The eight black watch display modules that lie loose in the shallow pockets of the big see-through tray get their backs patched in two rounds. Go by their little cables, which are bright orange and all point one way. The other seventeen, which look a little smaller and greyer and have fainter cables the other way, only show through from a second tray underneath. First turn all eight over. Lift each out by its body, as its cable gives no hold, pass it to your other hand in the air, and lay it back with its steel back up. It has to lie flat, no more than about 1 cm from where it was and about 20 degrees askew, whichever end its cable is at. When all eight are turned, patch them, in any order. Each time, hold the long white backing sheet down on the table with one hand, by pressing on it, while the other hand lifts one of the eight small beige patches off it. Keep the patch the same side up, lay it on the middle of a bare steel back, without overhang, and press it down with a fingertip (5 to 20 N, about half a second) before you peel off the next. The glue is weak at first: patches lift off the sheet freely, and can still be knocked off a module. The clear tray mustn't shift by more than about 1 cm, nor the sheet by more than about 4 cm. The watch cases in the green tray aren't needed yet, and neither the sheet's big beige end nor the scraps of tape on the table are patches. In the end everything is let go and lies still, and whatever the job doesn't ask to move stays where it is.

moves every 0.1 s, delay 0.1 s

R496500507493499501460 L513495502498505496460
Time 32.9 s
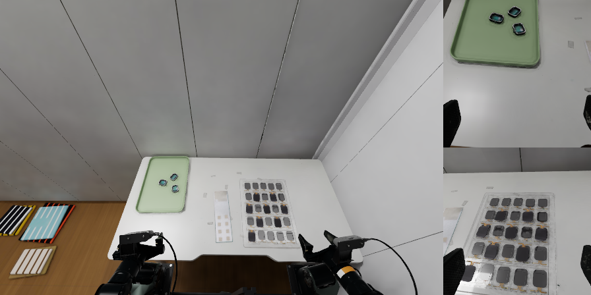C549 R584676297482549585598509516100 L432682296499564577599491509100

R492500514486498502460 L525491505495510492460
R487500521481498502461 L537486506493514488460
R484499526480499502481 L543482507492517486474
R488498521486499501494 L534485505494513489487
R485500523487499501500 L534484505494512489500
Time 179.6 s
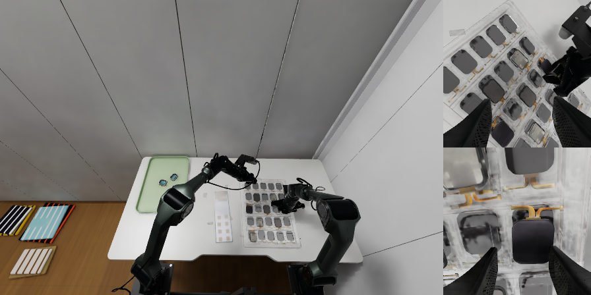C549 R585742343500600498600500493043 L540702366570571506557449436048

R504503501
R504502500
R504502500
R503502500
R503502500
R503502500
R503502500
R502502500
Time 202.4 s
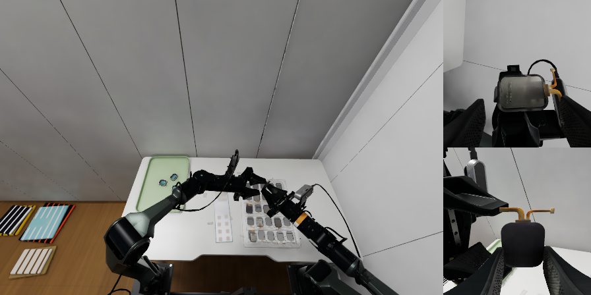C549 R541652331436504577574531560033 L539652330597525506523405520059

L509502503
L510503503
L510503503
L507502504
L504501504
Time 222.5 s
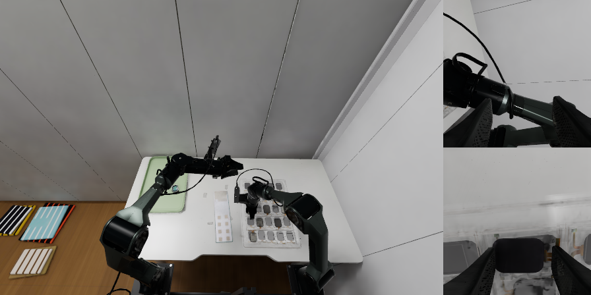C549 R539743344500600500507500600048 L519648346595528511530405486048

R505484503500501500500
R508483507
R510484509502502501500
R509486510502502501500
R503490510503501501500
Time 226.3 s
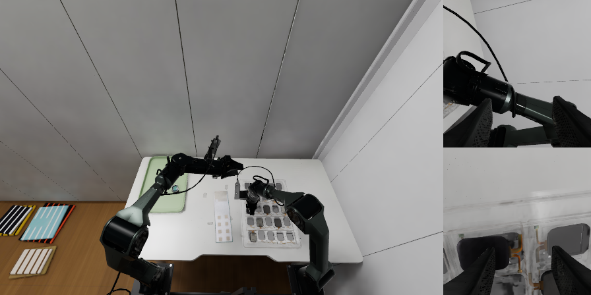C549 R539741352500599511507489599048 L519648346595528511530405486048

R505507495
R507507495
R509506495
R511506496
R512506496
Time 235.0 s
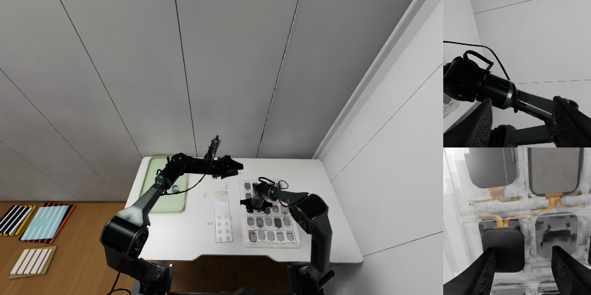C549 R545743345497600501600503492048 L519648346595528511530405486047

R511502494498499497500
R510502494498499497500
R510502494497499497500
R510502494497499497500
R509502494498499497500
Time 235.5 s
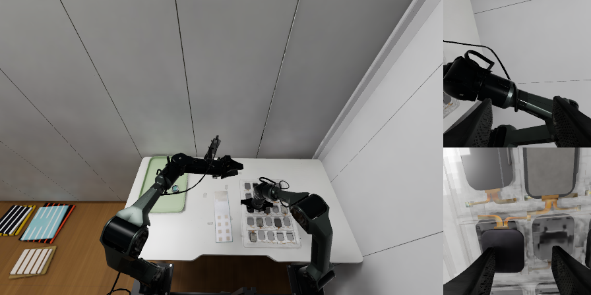C549 R545743346496600501600504492048 L519648346595528511530405486047

R509502494498499497500
R509502494498500497500
R509502494497500497500
R509502494497499497500
R509502494497499497500
R509502494498499497500
R509502494498499497500
R509502494498500497500
R509501494497500497500
R509499494497499497500
R509496494497499497500
R509494494497500497500
R507488494497500497500
R506483494498499497500
R498476495498499497500
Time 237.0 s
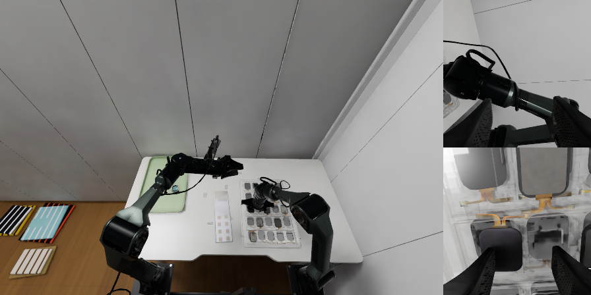C549 R547743345498600500600502492048 L519648346595528511530405486047

R490469498
R486472503
R485478505
R489484504
R493489504
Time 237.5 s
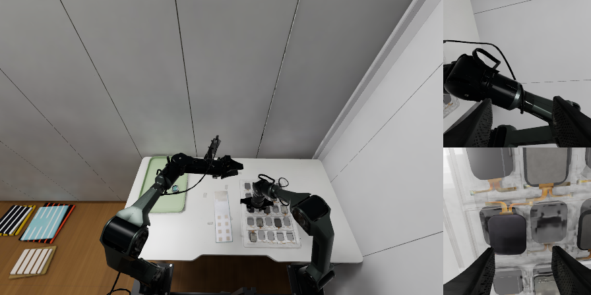C549 R545738344500600497600500492048 L519648346595528511530405486047

R496494504
R497497504
R497495504
R496494505
R496493506
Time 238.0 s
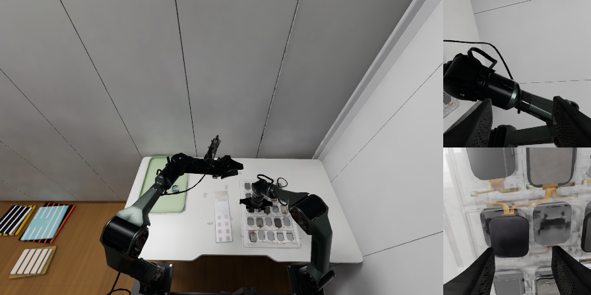C549 R545740344500600496600499492048 L519648346595528511530405486047

R496492506
R495491506503499501500
R495490507503499501500
R495490506503499501500
R496490506503499500500
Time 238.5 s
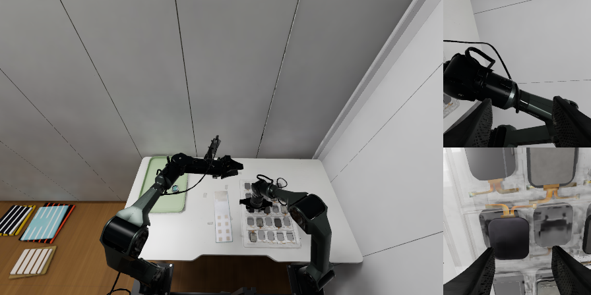C549 R545740344501600496600499492048 L519648346595528511530405486047

R496490506
R497491505
R497492502
R497494501
R499496500
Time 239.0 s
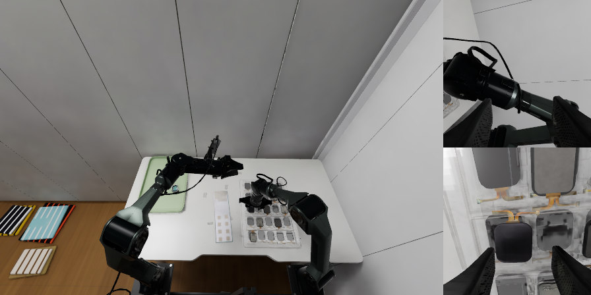C549 R544739346500600498600500493048 L519648346595528511530405486047

hold
R501500498
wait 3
R500504499
R500508500
R500508500
R498511500
R498513499
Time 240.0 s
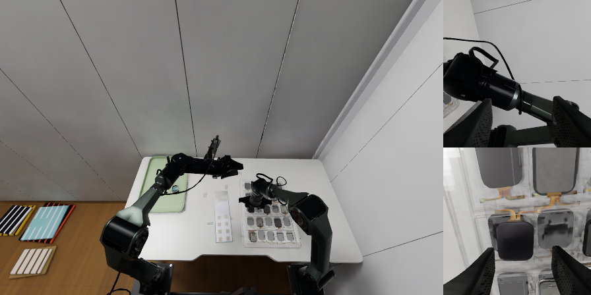C549 R544738346500600498600499493048 L519648346595528511530405486047

R497514500
R497512501
R498511500
R499509501
R499507501
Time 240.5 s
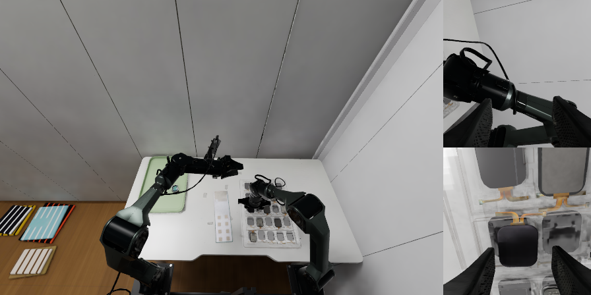C549 R543741346501600498600499493048 L519648346595528511530405486047

R499506500
R499506500
R500506500
R500506501
R500505500
R501503499
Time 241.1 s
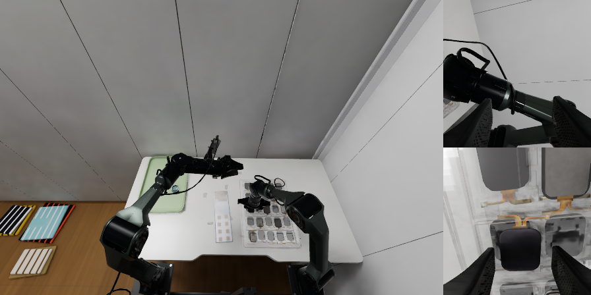C549 R543742346500600499600499493048 L519648346595528511530405486047

R501502499
hold
hold
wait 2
R500500500500501501478
R500500500500501500478
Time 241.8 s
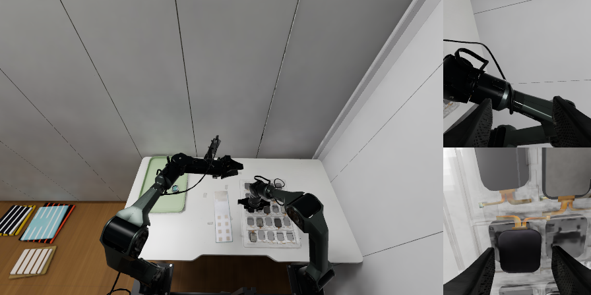C549 R543743346501600498600499493042 L519648346595528511530405486047

R500500500500500500490
R500499500500500500494
R500499500500500500494
R500499500500500500493
R500493500
R500486500500500500504
R499472504503500502500
R497460508507499503490
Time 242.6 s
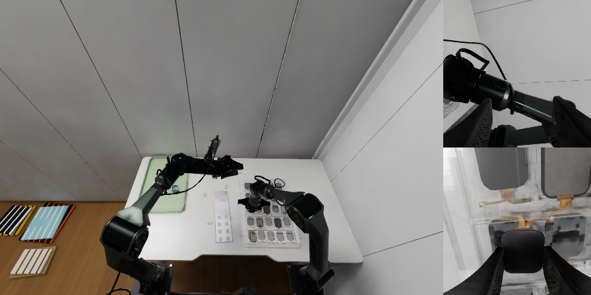C549 R543742346500600499600500493033 L519648346595528511530405486047

R496453512512497504490
R495451513516497505504
R496459511515496504500
R496461510516496505500
R494458511518495506500
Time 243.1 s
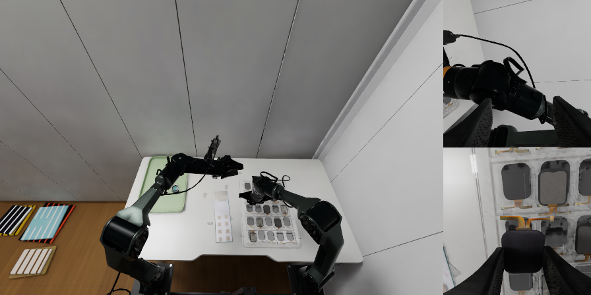C549 R542725350495599515600506496033 L519648346595528511530405486047

R495465509516496506500
R494462508517496507500
R493459507519495507500
R494466506515496506500
R493463505517495507500
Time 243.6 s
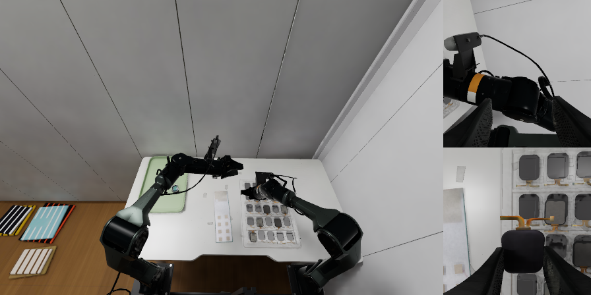C549 R540710353486592536599514504033 L519648346595528511530405486047

R493459503519494508500
R493465502515495506500
R492462501516495507500
R492458498518494508500
R494465498515495507500
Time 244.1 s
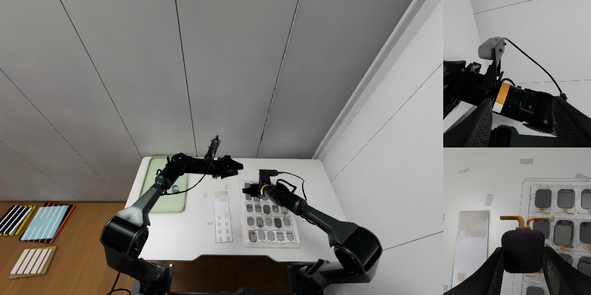C549 R539697354476581553597520513033 L519648346595528511530405486047

R493462496517494508500
R492459493518493509500
R493466494515494508500
R493462492516493508500
R493459488518492509500
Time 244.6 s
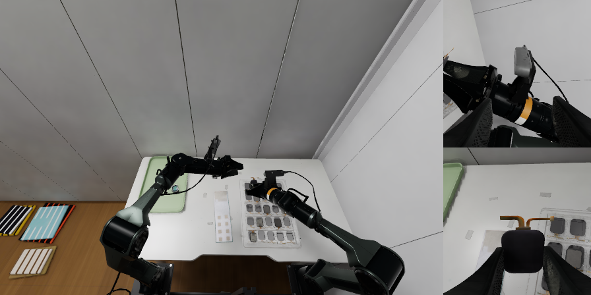C549 R537684351464566566593526525033 L519648346595528511530405486047

R493465489515493507500
R493463487516493508500 L502496487497503499500
R493461483517492509500 L504493475495505498500
R494467485514493508500 L504493475495505498500
R494467483514492508500 L506492466493507498500
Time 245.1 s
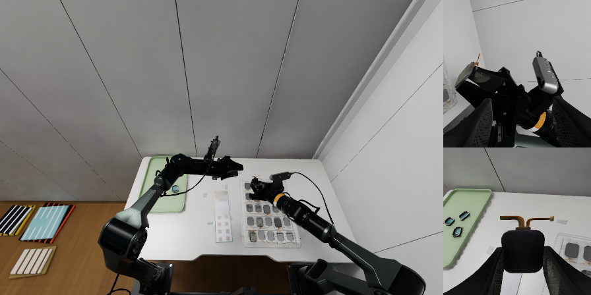C549 R536671346452547574588528539033 L519647344596528510529405488047

R494467480515492508500 L507491459491508498500
R494467479515492508500 L507491458491509498500
R494467476515491508500 L507491455491510498500
R494468474515491509500 L507492453491510498500
R495469474515491508500 L507492454490510498500
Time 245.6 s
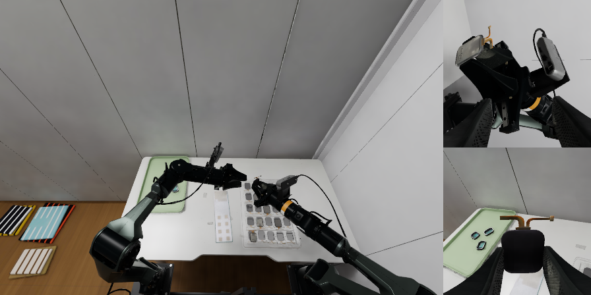C549 R535660338441529575580528553033 L521644329596526498526404494047

R496468470517490508500 L510494455490509498500
R497467465518489510500 L513495457491509499500
R497472470515491509500 L512497466493507499500
R498474469514491508500 L507498480495504499500
R499476470513491508500 L503499492497501499500
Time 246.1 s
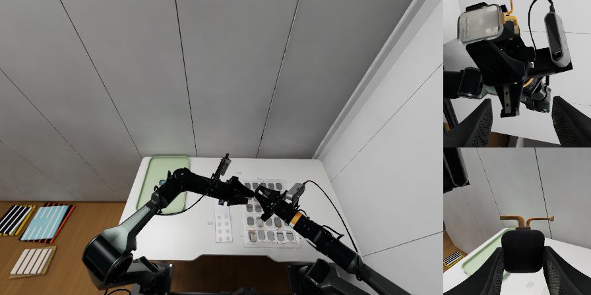C549 R533651327429507570570524568033 L525641313596524485524403501047

R500478470512491507500 L502499496
R499482477510493506500 L502499497
R499485479508494505500 L502499497
R500487481508495504500 L501499498
R501488483507495504500 L501500498
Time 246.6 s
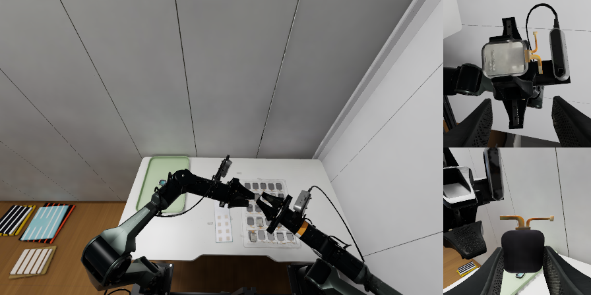C549 R533645317423494563561519577033 L525641312596523484524403502047

R501488486506496504500
R500489487505496504500
R500490488505496503500
R500490488505497503500
R500491488505497503500
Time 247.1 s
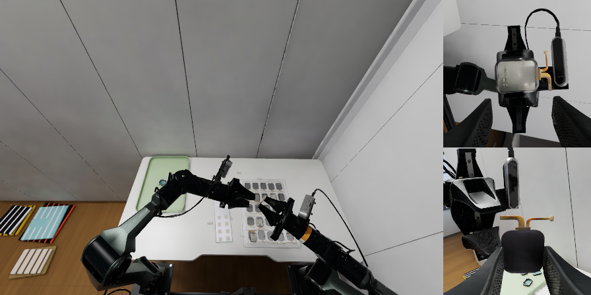C549 R534643312420487559557517580033 L525641311596523484524403503047

R501492490504498502500
R501493494503498502500
R501493496502499502500
R500494497
R500495498
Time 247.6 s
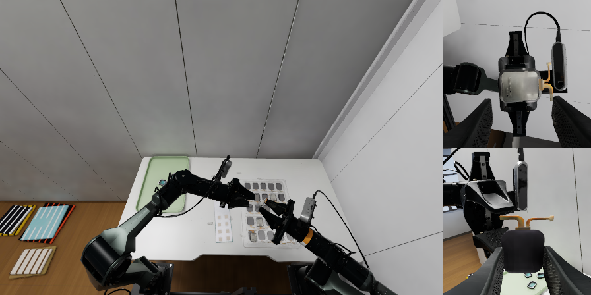C549 R534642310419485557555515582033 L525641311596523484524403503047

R501495498
R501495498
R500496498501499501490
R500497499
R500498499500499501504
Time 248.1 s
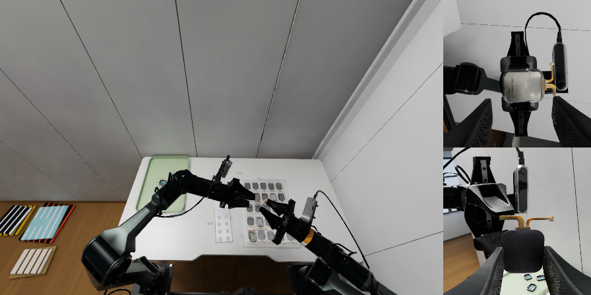C549 R534641309419484556554515582033 L525641311596523484524403503047

hold
R500499501501501500490
hold
R500500501500501500504
hold
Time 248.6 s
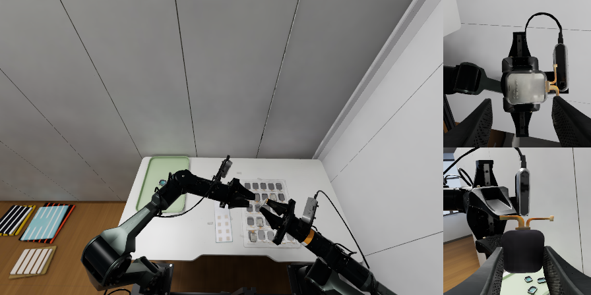C549 R534640309419482556554514583033 L525641311596523484524403503047

R500502501499500499490
R500502501
R500502501499500499504
hold
R501500501500500500490
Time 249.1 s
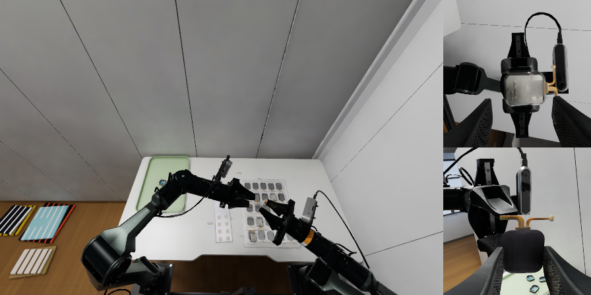C549 R534641309419483556554516583034 L525641311596523484524403503047

hold
hold
R499498499501500501504
R499498498
R500498499501500500490
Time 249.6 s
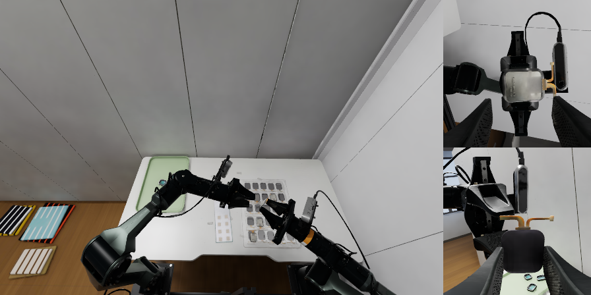C549 R534641310419484557555515582034 L525641311596523484524403503047

hold
R500501500500499500504
hold
R500500499500500500490
hold
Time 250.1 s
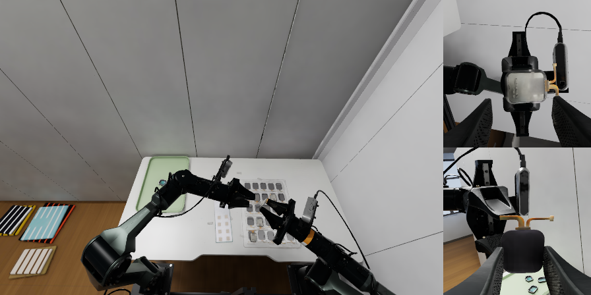C549 R534640309419482556554515583034 L525641311596523484524403503047

hold
R500501501499501500504
hold
R500501501500500500490
hold
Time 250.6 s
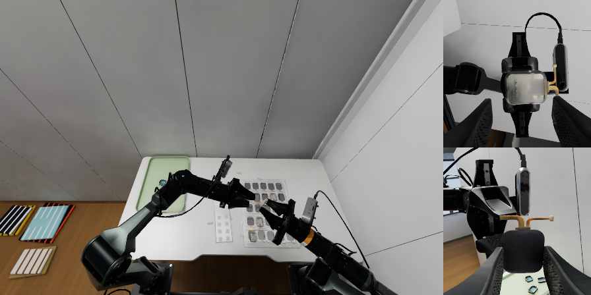C549 R534640309419483556554515583034 L525641311596523484524403503047

hold
R499500499500499500504
hold
R500500500500500500490
hold
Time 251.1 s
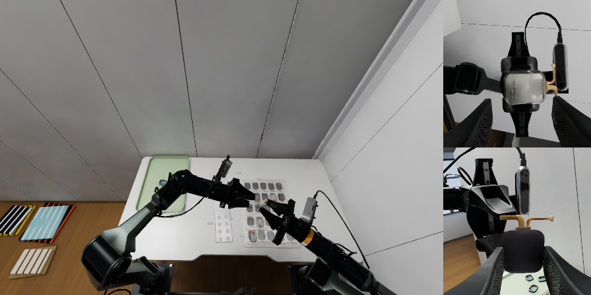C549 R534641309419483556554515583034 L525641311596523484524403503047

hold
R500500500501500500504 L507500500500501500513
L513500500501501501513
R500500500500500500490 L512500500501500500506
L512501502
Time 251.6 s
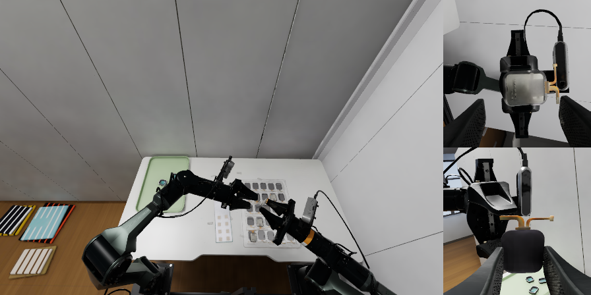C549 R534640309419482556554515583034 L527641310596523483523403502059

L512502503
R500502500500500499504 L513502502
L513502503
R500501500499500500490 L509501503
L509501503
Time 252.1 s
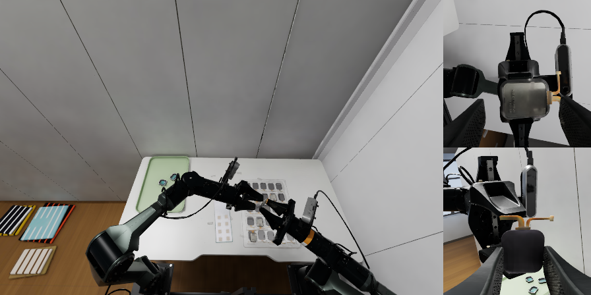C549 R534640309419482556554515583034 L531642310596523484524403502059

L509501502
R500501501499500500504 L511501502
L509501502
R500501500500500500490 L506500503
L503500503
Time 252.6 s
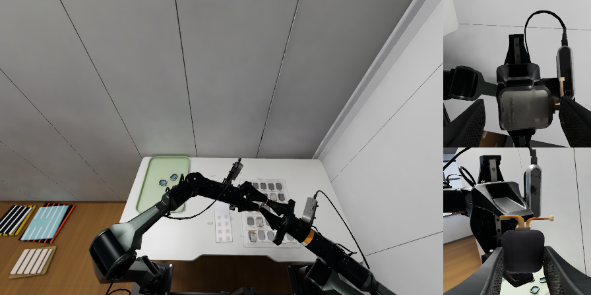C549 R534640309419482556553516583034 L534642310596523484524403502059

L502499503
R500500500501500499504 L502499503
L502500503
R500500500500500500490 L502500502
L501500502
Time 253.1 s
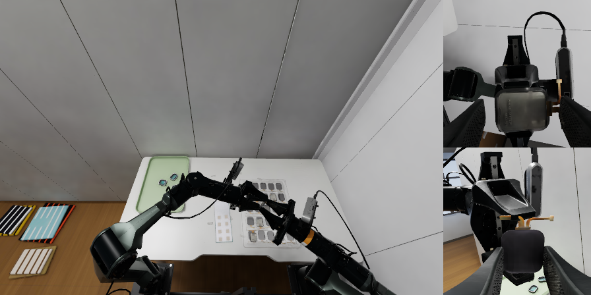C549 R534640309419483556554515583034 L535642310596523484524403502059

hold
R500499500500500500504
hold
R500500500500500500490
L500501500500500501475
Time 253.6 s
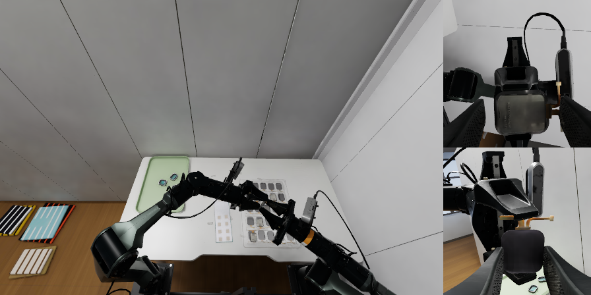C549 R534641309419483556554515583034 L535642310596523484524403502059

L500501500500500501475
R500499500500500500504 L500501500500500501487
L500500500500500500493
R500500500500500500490 L500500500500500500493
L500500500500500500493
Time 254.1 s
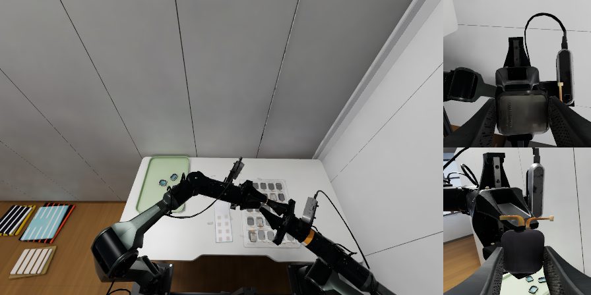C549 R534640309419483556554515583034 L535642310596523484524403502041

R500500500500500500504
hold
R500500500500500500490
hold
R500500500500500500514
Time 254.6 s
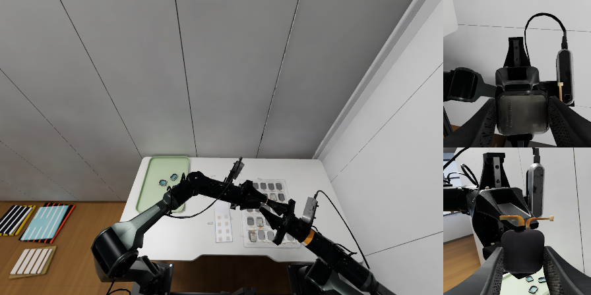C549 R534640309419483556554515583034 L535642310596523484524403502041

R500500500500500500506
hold
hold
hold
hold
